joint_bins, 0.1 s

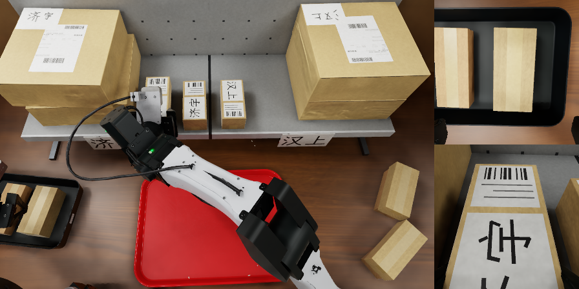R joints 53 129 107 -19 44 28, 444 150 193, 87 3 -48, 4 -100 1, 62. L joints 55 88 72 -65 12 57, 205 472 168, 26 0 -96, -7 -100 -2, 93. Camera 51 0 784, 46 -1 -89, 1 -100 1

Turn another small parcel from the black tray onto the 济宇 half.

128 129 124 134 128 128 60 122 137 120 145 127 125 255
